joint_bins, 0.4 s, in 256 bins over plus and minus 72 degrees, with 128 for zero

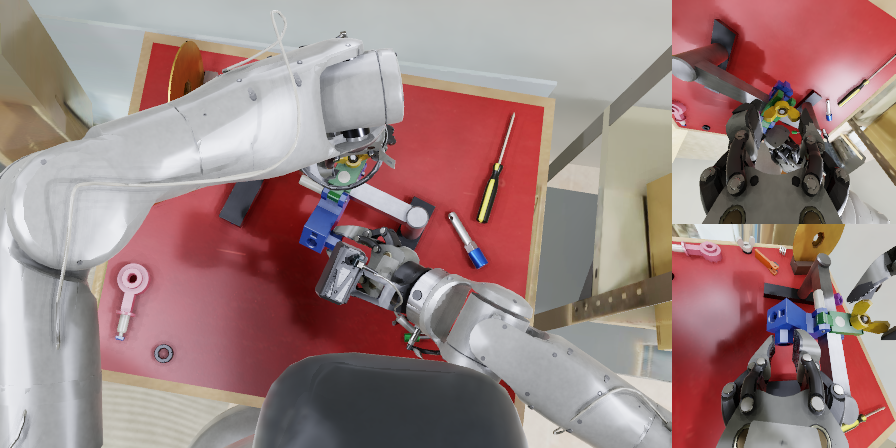R joints -57 -48 25 -112 -68 -7 25, 348 45 99, 40 77 -49, 91 -31 26, 25. L joints -19 -80 31 -72 -75 57 -33, 457 41 147, -1 -2 -100, 29 -96 2, 47. Camera 179 26 1255, 16 2 -99, 13 -99 0

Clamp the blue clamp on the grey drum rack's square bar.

128 128 128 128 128 128 128 0 116 118 149 127 32 114 202 8
